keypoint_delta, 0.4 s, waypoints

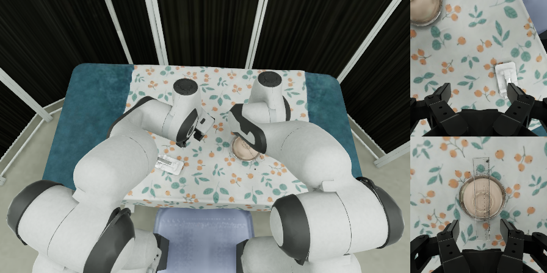R 196 953 490, 2 100 3, -89 3 -46, 58. L -54 939 443, 0 100 0, -57 0 -82, 82. Camera 1144, 0 90 43, 100 0 0

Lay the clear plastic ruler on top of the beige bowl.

R499494495499503498493499490 L499500500503500500502500500
